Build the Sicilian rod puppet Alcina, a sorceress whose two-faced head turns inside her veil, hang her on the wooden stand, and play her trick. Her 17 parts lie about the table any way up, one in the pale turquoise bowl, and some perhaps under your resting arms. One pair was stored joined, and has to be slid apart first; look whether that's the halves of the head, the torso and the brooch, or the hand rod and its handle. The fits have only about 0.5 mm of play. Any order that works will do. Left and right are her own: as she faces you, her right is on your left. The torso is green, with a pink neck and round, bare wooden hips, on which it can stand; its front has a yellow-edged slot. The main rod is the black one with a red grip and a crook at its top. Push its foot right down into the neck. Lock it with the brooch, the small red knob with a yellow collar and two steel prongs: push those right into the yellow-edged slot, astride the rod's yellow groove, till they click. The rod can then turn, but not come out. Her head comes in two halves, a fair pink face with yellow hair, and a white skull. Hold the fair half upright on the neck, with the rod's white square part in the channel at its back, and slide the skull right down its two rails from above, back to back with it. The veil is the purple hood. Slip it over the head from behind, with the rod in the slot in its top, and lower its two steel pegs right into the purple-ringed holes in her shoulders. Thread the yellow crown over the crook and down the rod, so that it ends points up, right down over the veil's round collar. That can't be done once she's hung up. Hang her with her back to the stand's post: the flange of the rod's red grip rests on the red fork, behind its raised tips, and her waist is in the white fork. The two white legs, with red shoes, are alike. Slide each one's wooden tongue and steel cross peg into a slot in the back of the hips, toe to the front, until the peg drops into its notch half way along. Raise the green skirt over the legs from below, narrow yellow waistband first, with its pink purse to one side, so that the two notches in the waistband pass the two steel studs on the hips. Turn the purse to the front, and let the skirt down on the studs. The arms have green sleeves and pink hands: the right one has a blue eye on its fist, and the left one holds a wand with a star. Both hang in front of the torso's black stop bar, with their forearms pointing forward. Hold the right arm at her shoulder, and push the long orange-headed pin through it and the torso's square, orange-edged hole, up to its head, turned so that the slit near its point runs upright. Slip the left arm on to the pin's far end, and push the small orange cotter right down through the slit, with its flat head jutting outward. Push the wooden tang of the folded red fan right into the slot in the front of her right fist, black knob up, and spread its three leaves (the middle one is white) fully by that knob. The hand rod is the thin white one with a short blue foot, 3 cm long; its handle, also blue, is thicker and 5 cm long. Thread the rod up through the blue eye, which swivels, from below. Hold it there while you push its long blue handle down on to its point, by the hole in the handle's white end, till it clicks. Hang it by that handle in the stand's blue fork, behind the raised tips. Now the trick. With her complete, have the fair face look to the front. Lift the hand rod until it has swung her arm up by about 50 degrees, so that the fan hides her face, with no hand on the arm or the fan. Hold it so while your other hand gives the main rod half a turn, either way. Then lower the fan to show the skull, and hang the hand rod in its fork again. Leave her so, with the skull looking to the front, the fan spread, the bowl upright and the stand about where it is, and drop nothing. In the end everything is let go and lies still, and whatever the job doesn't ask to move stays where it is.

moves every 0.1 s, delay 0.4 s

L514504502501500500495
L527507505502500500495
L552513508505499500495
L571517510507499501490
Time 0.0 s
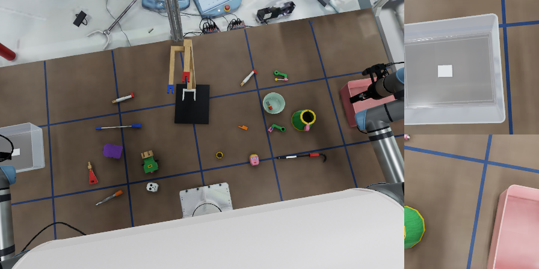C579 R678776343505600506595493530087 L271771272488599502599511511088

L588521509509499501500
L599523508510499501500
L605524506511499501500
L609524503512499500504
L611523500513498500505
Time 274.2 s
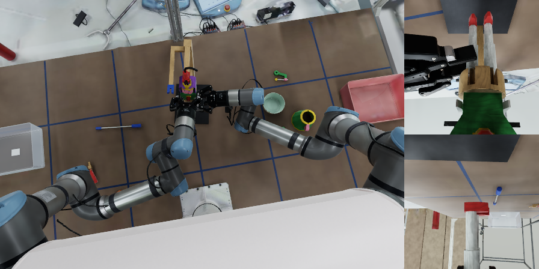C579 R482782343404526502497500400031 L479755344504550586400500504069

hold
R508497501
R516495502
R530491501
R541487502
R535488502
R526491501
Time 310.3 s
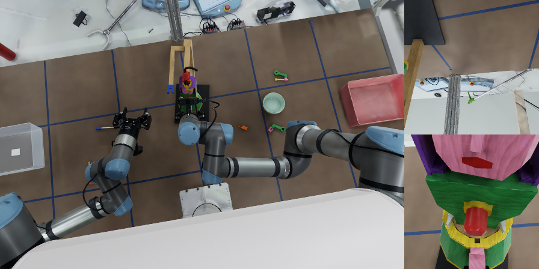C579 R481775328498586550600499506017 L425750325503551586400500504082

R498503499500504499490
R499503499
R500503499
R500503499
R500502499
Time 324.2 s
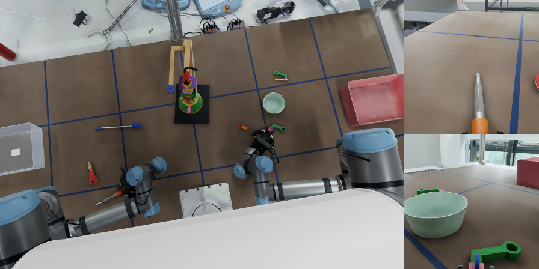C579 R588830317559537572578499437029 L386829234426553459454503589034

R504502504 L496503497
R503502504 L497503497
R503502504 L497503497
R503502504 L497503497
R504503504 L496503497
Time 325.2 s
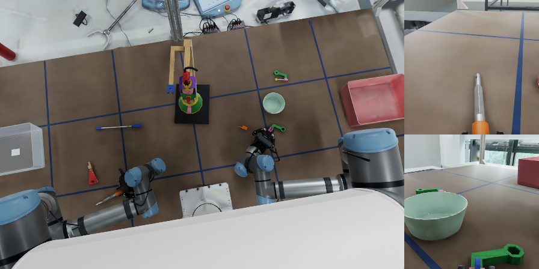C579 R589830318559537572578499437029 L384830233426553460454503589034

R502501501 L499501498
R501501501501500499470 L499501498501500500466
R501501501501500499470 L499500499501500500466
R500500500500500499470 L500500499501500500466
hold
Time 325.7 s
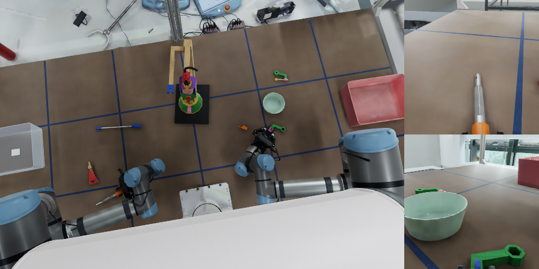C579 R590831319559537572578499437029 L384831233426553460454503589034

R499500499500500500481 L501499501500500499475
R499500500500500500482 L501500501500500499480
R499500500500500500482 L500500501500500500480
L500500501500500500480
hold
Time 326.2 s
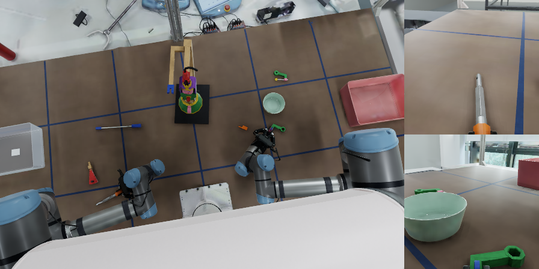C579 R590831319559536572578499437018 L383831232426553460454502589020

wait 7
R499485500 L500487500502499499490
R498471500499499498490 L501475500504497498490
R487449506497498491490 L503462506515489494490
R476431512495497484490 L504454511525480491490
R461421521494498476490 L506451519534471487490
R449416528493500471490 L509451527540465484490
R440414529494507472490 L512452534541460482490
R434413527495513474490 L514454540541457480490
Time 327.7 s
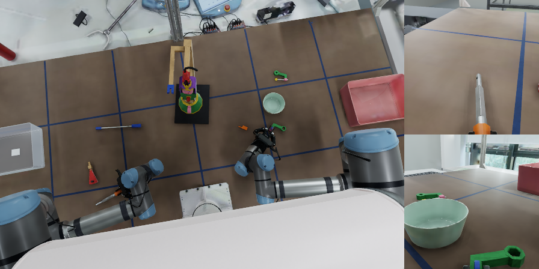C579 R590827319559536572578497437018 L384828233427555460453501588020

R432413517499520480490 L516455546539455479490
R431411507502525485490 L517457550538454477490
R429411496503526490490 L518457554535452475490
R428411488504527493490 L519458558533452473490
R425413483503524494490 L520458561529452470490
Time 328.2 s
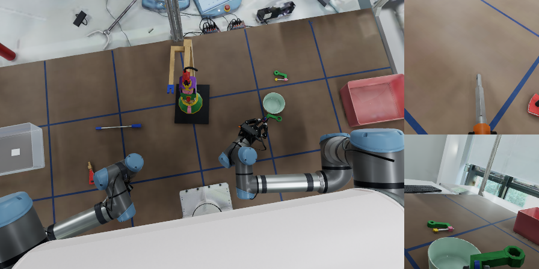C579 R574801327570522568571472436018 L386813241453582467422479559020

R423415479502522494490 L520458563527452468490
R419420478498518493490 L521458566523453466490
R415424477495516492490 L521458568520454464490
R410432479490511490490 L521458571516456462490
R406438481486508489490 L521457574514458460490
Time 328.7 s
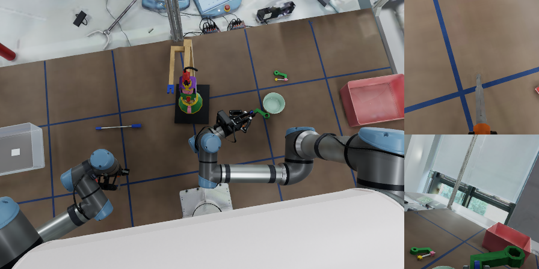C579 R555778327586512550551466421018 L391802256486598484402488512020

R401447485481502486490 L522456578510461458490
R397455488476497484490 L522455581508464456490
R393468494471490481490 L524453586505468454490
R389480498466483479490 L525451589502472452490
R390494506463476476490 L526449592499477453490
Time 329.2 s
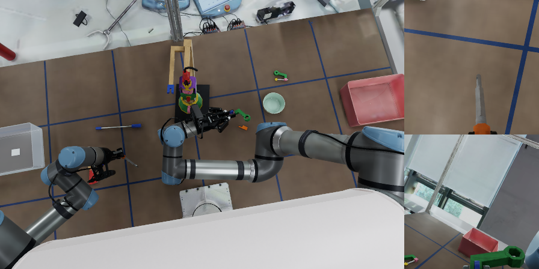C579 R527754320594506534533457416018 L399789280528595512412530462020

R391506511460470473490 L526448593497481454490
R399519517461465471490 L526447593495487457490
R405528521462461470490 L526447594494491460490
R417536525465458470490 L525447590494495465490
R426541527468457470490 L524448587493498469490
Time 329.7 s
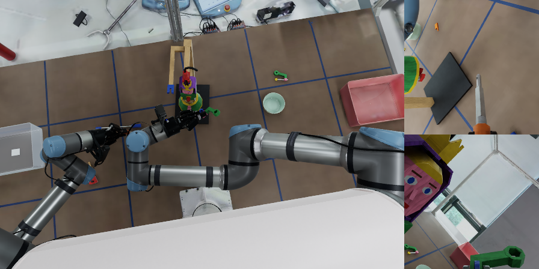C579 R495746320590499544530428438018 L406776306562572532453566441020

R442543528472458472490 L521453575494500476490
R456544527476459474490 L518458564495502481490
R480534522483468479490 L512470544496502487490
R501524517488476485490 L508480528498501492490
R516513511494485490490 L504488515499501496490
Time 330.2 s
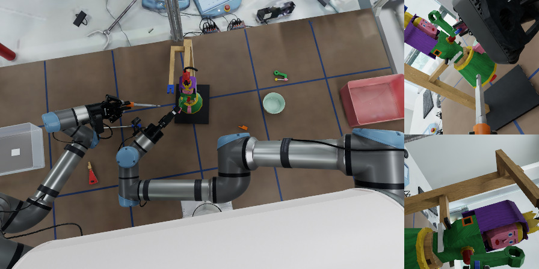C579 R470753326568498573521405478018 L414762332581547536486574434020

R524507507497492495490 L502494507
R520503503498496497490 L501496503
R514502501 L501498501
R508501500
R504500499
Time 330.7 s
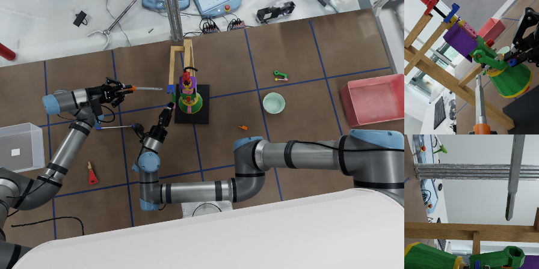C579 R461764334539504592502400503018 L418752347588535533497572431020

R502500499
hold
hold
hold
hold
